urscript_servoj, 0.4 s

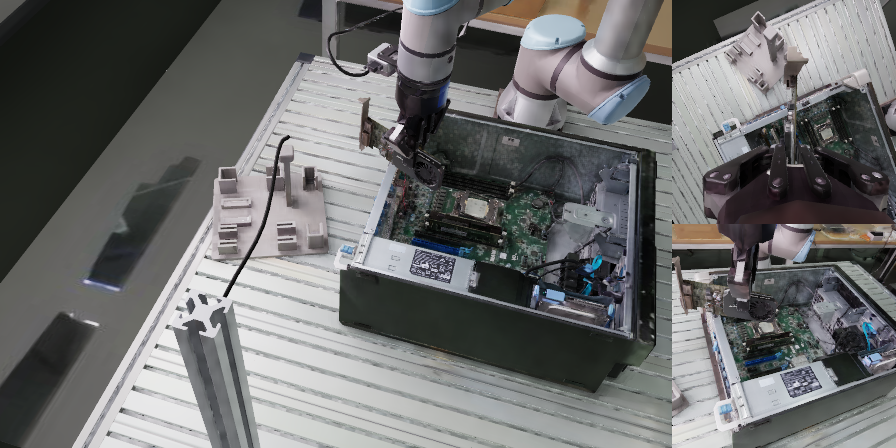R joints 53 -90 100 -99 -91 -103, 469 -183 261, -2 0 -100, -92 40 2, 16. Camera 1239 -78 998, -62 -19 -76, -30 95 1
servoj([0.9329, -1.5750, 1.7417, -1.7330, -1.5850, -1.7923])
rq_move(211)

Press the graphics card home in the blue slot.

servoj([1.0846, -1.6824, 1.8502, -1.7405, -1.5708, -2.0782])
rq_move(254)
